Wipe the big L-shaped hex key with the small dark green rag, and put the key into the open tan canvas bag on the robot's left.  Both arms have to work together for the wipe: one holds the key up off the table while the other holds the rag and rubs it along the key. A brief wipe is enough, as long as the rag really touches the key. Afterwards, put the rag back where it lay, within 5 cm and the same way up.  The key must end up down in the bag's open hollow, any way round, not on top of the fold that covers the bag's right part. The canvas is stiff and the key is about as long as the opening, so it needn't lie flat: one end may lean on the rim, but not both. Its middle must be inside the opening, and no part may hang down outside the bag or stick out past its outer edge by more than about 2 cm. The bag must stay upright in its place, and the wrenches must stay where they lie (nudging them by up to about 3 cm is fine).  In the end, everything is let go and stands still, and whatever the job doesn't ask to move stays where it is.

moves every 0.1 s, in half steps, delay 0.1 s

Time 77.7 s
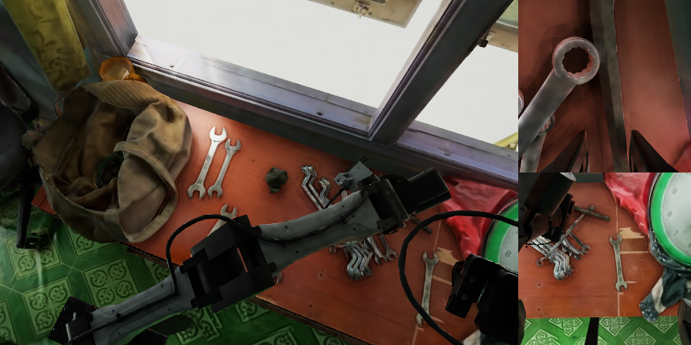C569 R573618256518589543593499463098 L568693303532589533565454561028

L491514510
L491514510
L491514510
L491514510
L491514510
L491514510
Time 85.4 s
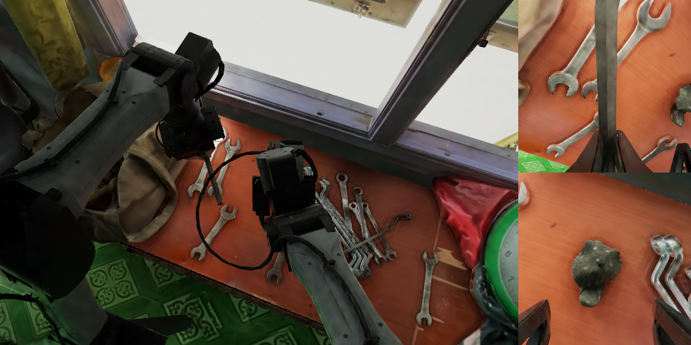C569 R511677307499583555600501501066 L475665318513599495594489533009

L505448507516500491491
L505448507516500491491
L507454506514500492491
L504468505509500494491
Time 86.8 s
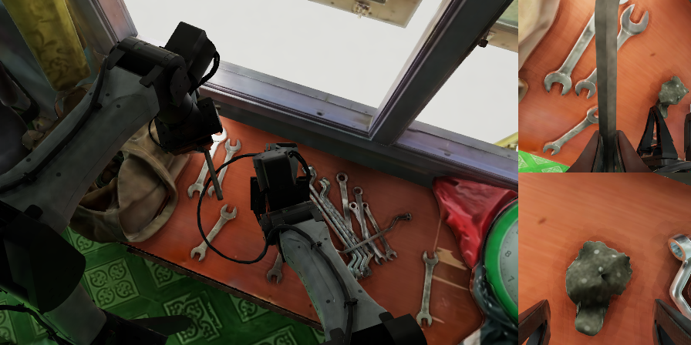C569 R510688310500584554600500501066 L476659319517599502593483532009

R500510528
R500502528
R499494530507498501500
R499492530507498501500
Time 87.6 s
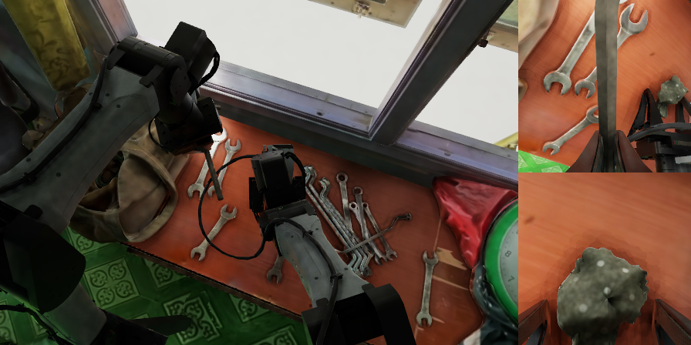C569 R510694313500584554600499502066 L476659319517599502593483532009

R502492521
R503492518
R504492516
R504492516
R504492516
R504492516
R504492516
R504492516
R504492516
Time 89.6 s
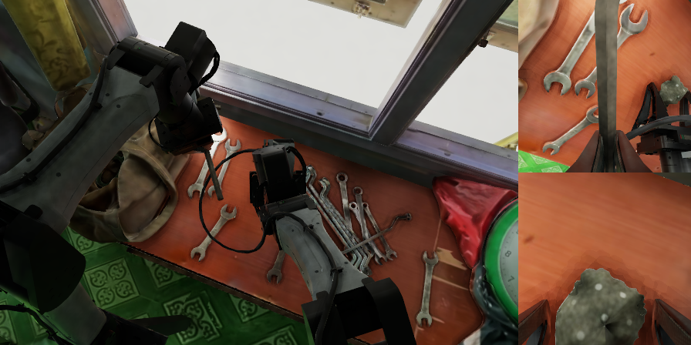C569 R510693315499583555600499502066 L476659319517599502593483532009

R498496501
hold
R498496501
hold
R500496500501500502460
R500496500501500502460
R500498500501500502460
R500498500500500500460
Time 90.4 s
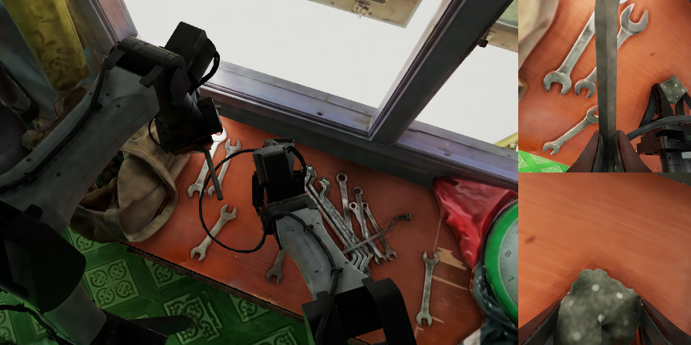C569 R510693316499583555600500502047 L476659319517599502593483532009

R500498500502500499460
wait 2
R499472496504496500490
R497448493507492501490
R492406486512486502490
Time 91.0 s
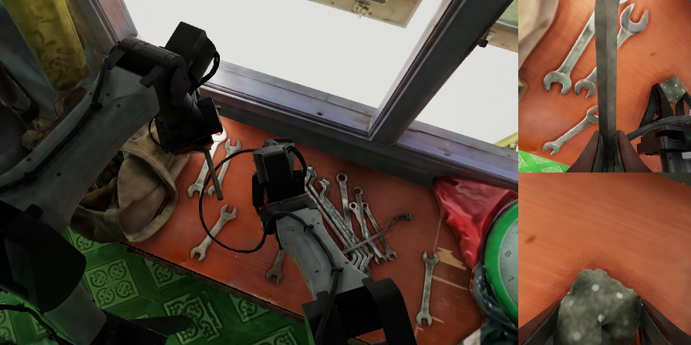C569 R510693315498583555600500503047 L476659319517599501593483532009

R491368482517482504490
R489344478519478505490
R488344475519474505490
R485348474519472505490
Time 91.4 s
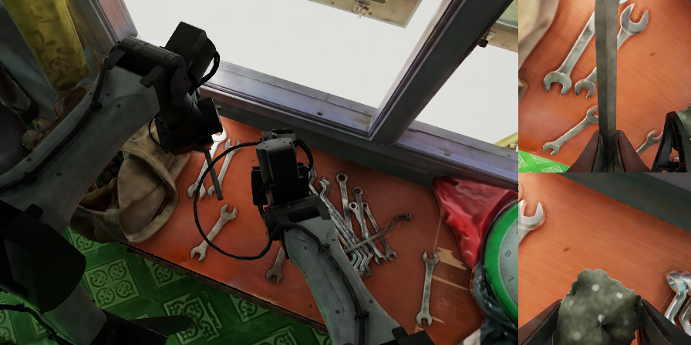C569 R509673312492579560599500512047 L476659319517599501593483532009

R479342480522472506490
R452348476526468507490
R427358469529466508490
R417404464525470507490
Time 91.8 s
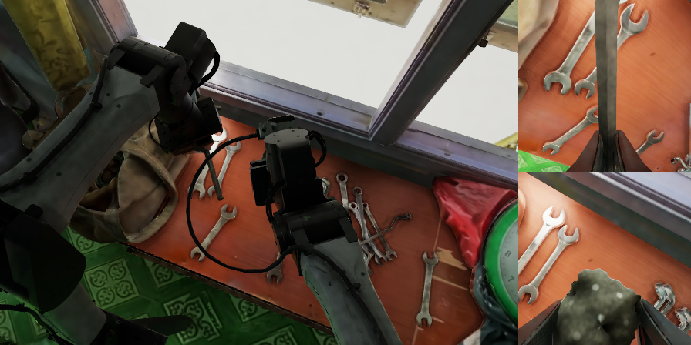C569 R505652310482572567597501525047 L476659319517599501593483532009

R412444462517472506490
R425472468512480504490
R441486470508484503490
R457490472505490502490
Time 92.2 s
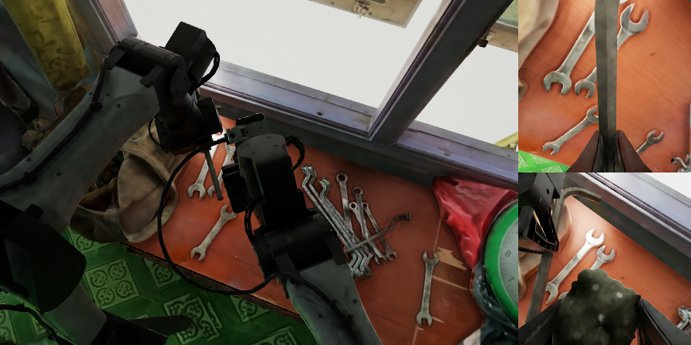C569 R493645307472566569593501537047 L476659319517599501593483532009

R467496472505492502490
R470498473505494502490
R474500474503494501490
R477500475
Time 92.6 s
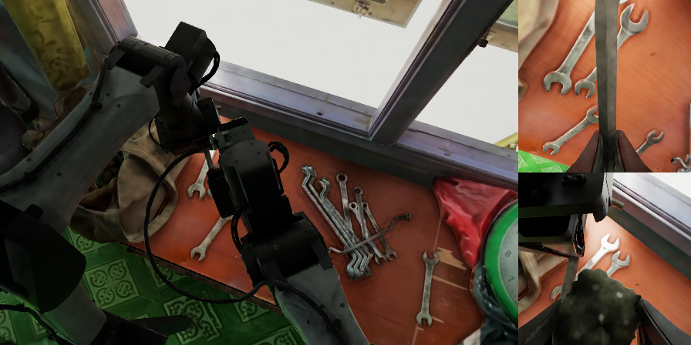C569 R488645306469565569591501541047 L476659319517599501593483532009

R480500476504496500490
R478500477
R480502476503496501490
R487500479
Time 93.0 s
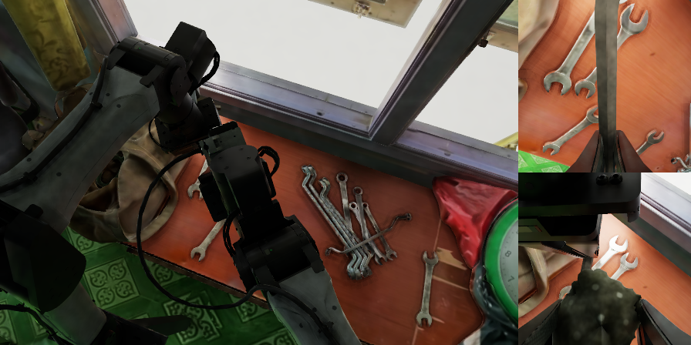C569 R485646305467564569590500543047 L476659319517599501593483532009

R493500481
R494500481
R494500481
R494500481
R494500481
R494500481
R494500481
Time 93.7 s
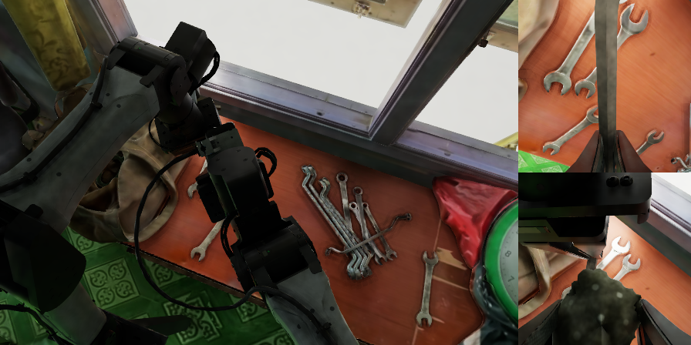C569 R484646304467564569590500543047 L476659319517599501593483532009

R497496486
R499494492
R501496497
hold
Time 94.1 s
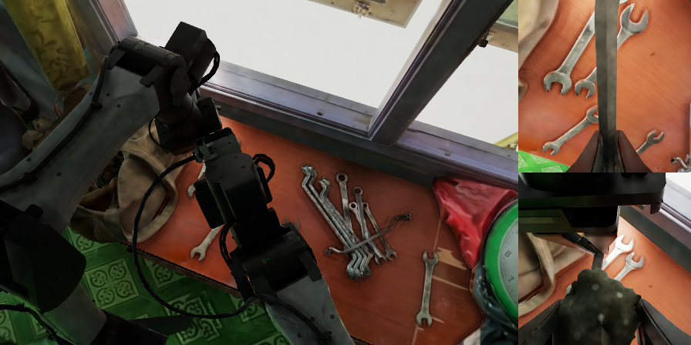C569 R484646303466563569590500544047 L476659319517599501593483532009

hold
R495516509
R491530521
R487546527
R487568527492502497490
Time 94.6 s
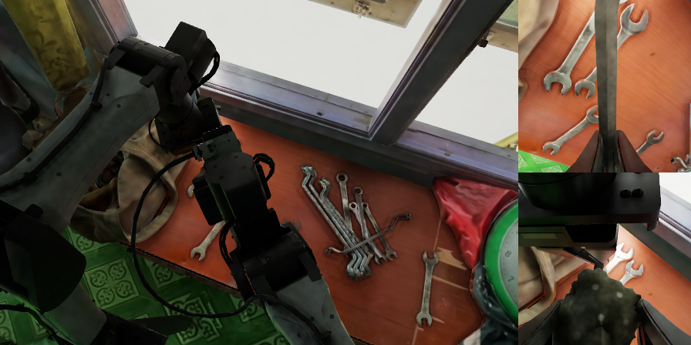C569 R483645305465560572590500544047 L476659319517599501593483532009

R491566521491502495490
R494552513492502497490
R502536495493502499490
R509530479493502499490
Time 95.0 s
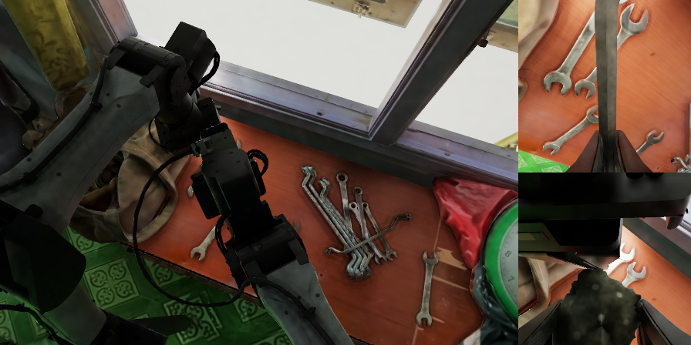C569 R482650307466561571590500543047 L476659319517599501593483532009

R517530463495500498490
R522522448
R520524449495500498490
R516524455493498499490
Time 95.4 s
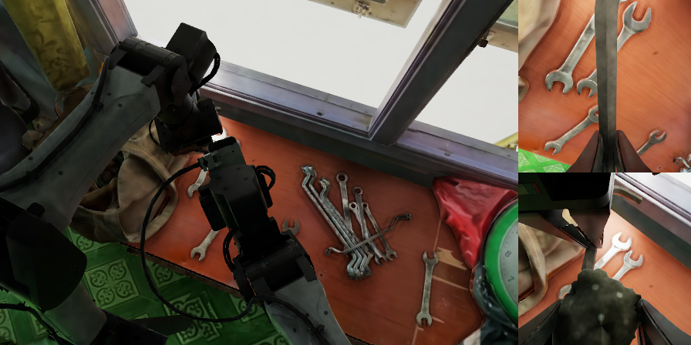C569 R486652301468561572591499542047 L475659319516599500594484531009

R506520467494498500490 L502496499
R501516476494498500490
R491514499494498500490
R483510517
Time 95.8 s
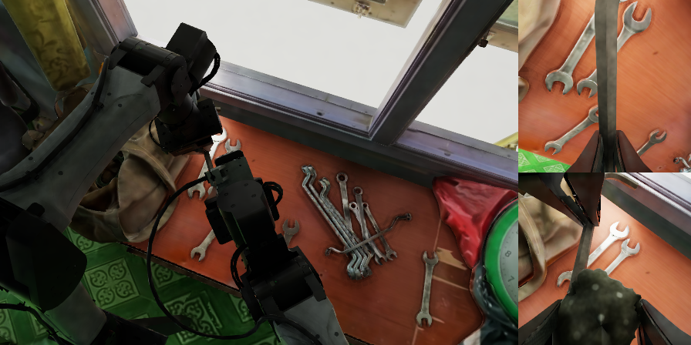C569 R487653298468562572591499541047 L475659319516599500594484531010

R474508536
R466506555
R466510555496498500490 L502496499
R469510547 L502496499
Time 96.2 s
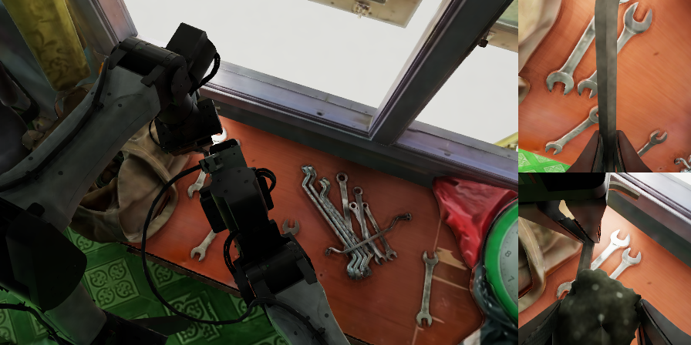C569 R484652305468561572591499541047 L475659319516599501594485531010

R477512533496496500490 L502496499
R481512523494496500490 L502496499
R493512503494496500490 L502496499
R499510487494496500490
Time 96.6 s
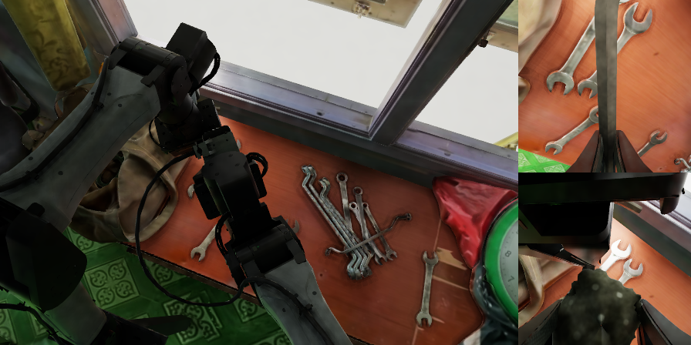C569 R482652308468561572591499541047 L475659319516599501594485531009

R507512474494496500490 L502496499
R511512463494496500490
R510512461496496500490
R507514469496496500490
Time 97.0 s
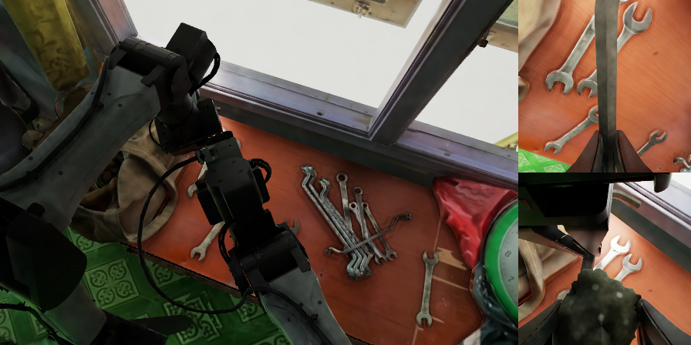C569 R484652304468562572591499541047 L475659319516599500594484531009

R505516474494496500490
R502516478496496500490
R502516478
R502516478
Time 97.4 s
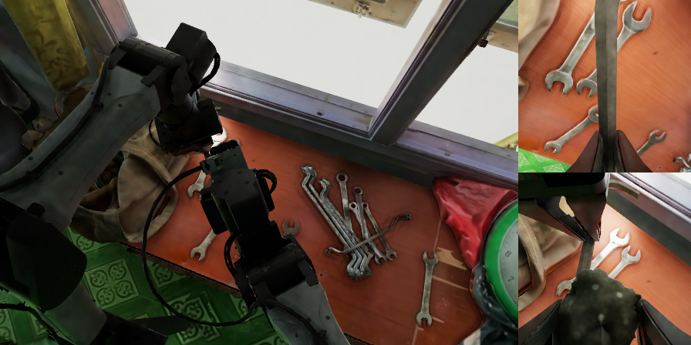C569 R486652301468561572591499541047 L475659319516599500594484531010

R501516480494496500490
R500516483494496500490
R498516484496496500490
R499516486496496500490
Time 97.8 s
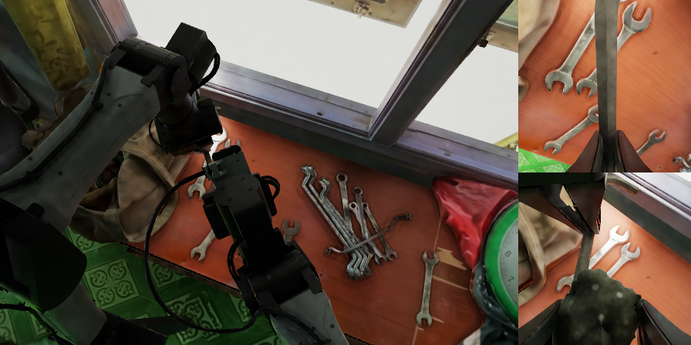C569 R487652300468561572591499541047 L475659319516599501594484531010

R497516488494496500490
R494516490494496500490
R494516491494496500490
R494516491494496500490
R494516491494496500490
R494516491494496500490
R494518491494496500490
R494516491494496500490
R494516491494496500490
R494516491494496500490
R494516491494496500490
R494516491494496500490
R494514491494496500490
R494514491496496500490
R494514491
R494514491496496500490
R494514491496496500490
R494514491496496500490
R494514491496496500490
R495514493
R495512493
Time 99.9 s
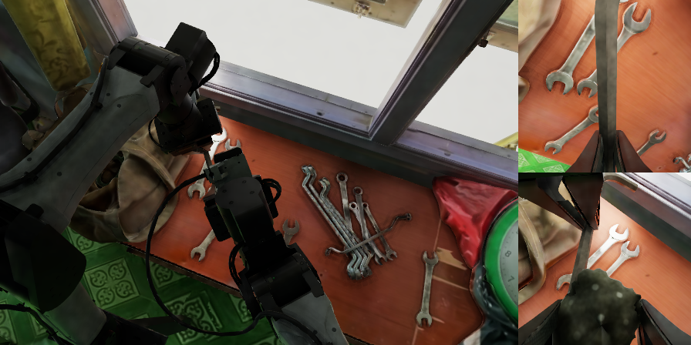C569 R487652299468561572591499541047 L475659319516599501594485531010

R495512493
R495512493
R507484486
R520458479
R519450482
R535448518501506502490
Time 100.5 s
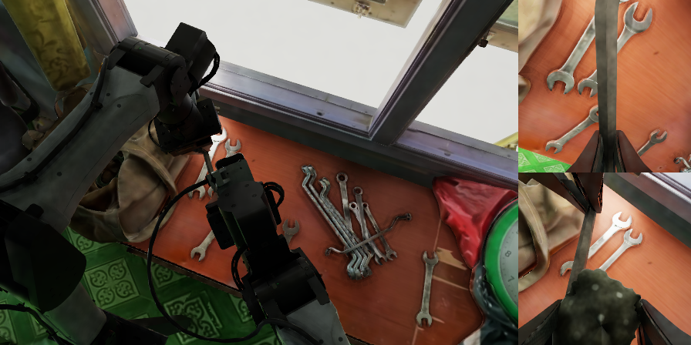C569 R488653293466567566590501544047 L476659318517599501593484532010

R559444552502518499490
R575442569504526499490 L498504501
R575458584506528498490 L496504501
R573484585502528495490 L496504501
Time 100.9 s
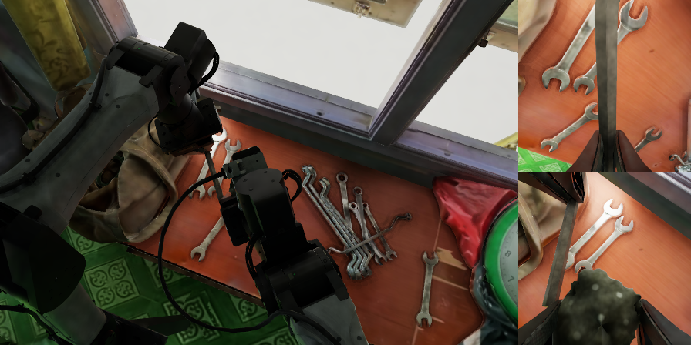C569 R495651298471571564593504538047 L476658318518598501593483532010

R574502582500528494490 L496504501
R564518573500528494490 L475494503504502500491
R554528569500530494490 L455484505508502499491
R546534566500530494490 L439478505509500496491
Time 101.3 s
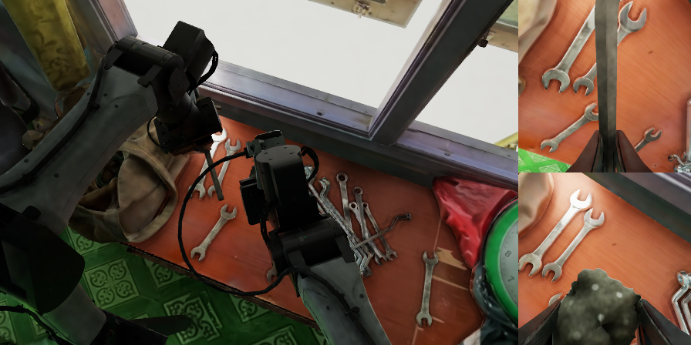C569 R502660303478578559595505529047 L474656320519598504592481533010

R544534566504532494490 L425484500507502497491
R543532565506532493490 L421492497505506496491
R542536563505532491490 L416496495505508496491
R541522555506528493490 L439504494501510497491
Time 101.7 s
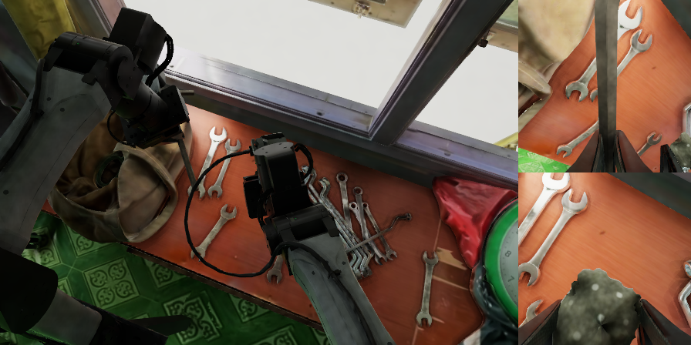C569 R504673307484582555598505521047 L461651321523597511590475535010

R539522553508528493490 L441506493503510497491
R538520556510528492490 L435510494502510495491
R539536555507528491490 L418510494504510494491
R537526550507526491490 L438510495502510495491
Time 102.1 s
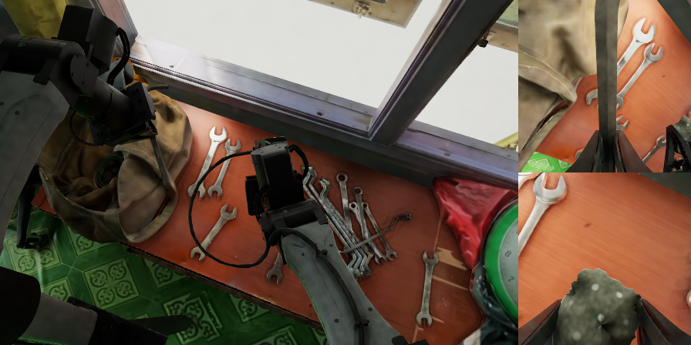C569 R505682309490585552599504513047 L449648322525595516589471534010

R535516549510522492490 L442514495502512495491
R531510550512520493490 L439518494503512492491
R531518550512518493490 L422518494503510492491
R530514544510518492490 L441518493504510494491
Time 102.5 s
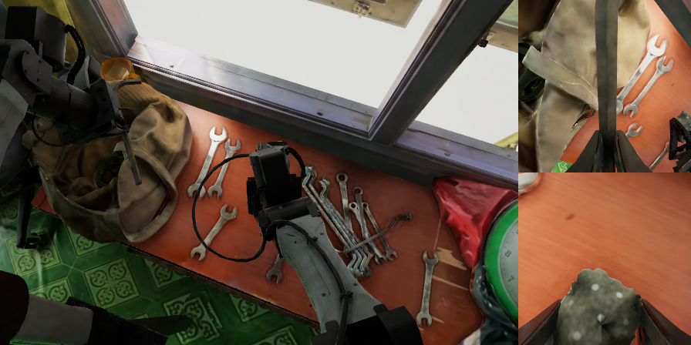C569 R506689311492585551600504509047 L436648323528594520588467533009

R531508539510516492490 L446518494504512494491
R531502539512514493490 L442520495503512492491
R529504540514512492490 L428520497503512492491
R530504533512512491490 L445522496501512493491
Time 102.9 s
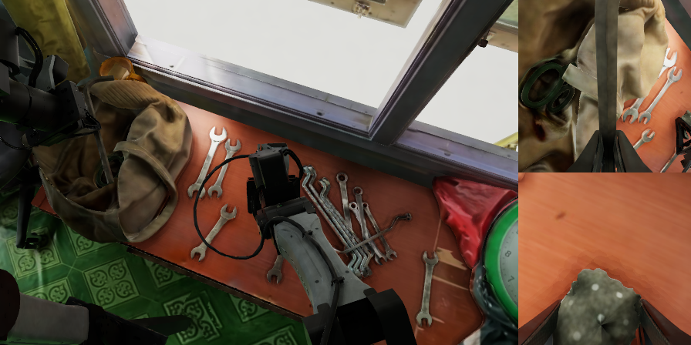C569 R506692312493585553600504508047 L424647324530592525588463531009

R534504525507512491490 L452530500501512491491
R533500523507512491490 L457536504502512488491
R534496525507512491490 L453540506500510489491
R534496525507512491490 L459540506500510489491
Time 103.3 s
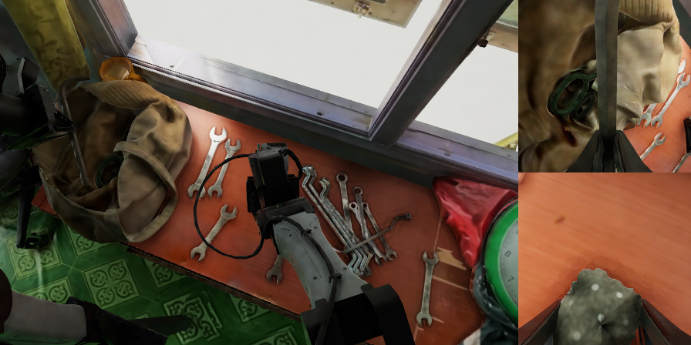C569 R506693312493585552600504508047 L415648323532590528587460529009

R532496526508512493490 L473536507501510491491
R532496526508512493490 L480536508496510491491
R532496526508512493490 L488538507492508490491
R534496525507512491490 L490540506487508490491
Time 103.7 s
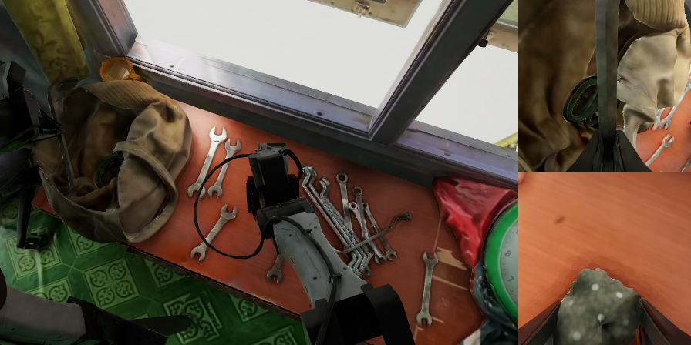C569 R506693312493585552600504508047 L410651324534590529587459527009

R534496525507512491490 L490538502486506491491
R529496523508512493490 L490534502487506490491
R526496522506510493490 L490534502488504492491
R525496520506510493490 L490534502488504492491
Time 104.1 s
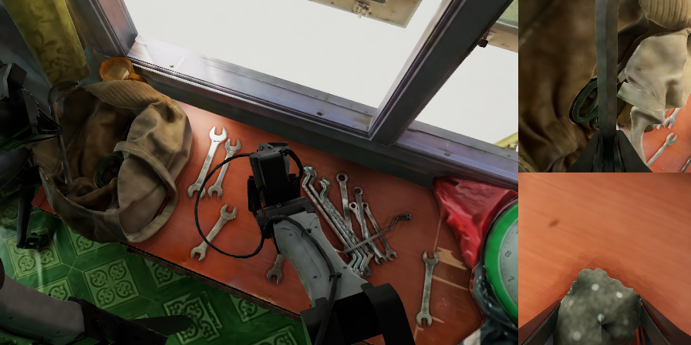C569 R507693313494584553600503506047 L408653324536590525586458528009

R525494520506510493490 L494530500488504492491
R525494520506510493490 L497528499491504493491
R525494520506508493490 L500524500493504494491
R525496520506508493490 L502524499493504494491
